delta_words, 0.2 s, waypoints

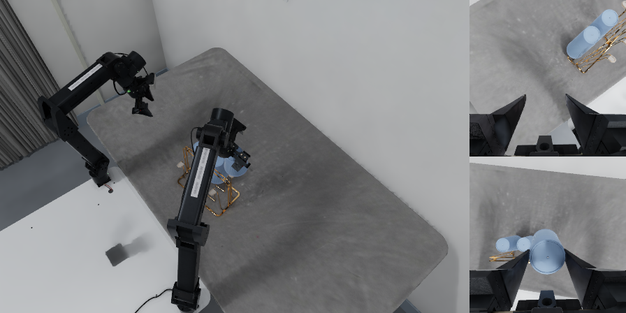R -6 934 608, 27 90 33, 73 3 -69, 63. L -319 1000 870, 37 93 1, 7 -2 -100, 74. Camera 1224, 0 84 54, 100 0 0

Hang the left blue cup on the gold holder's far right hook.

R down 22 away 6 tipnear 3 tipleft 1 close 16 L close 1
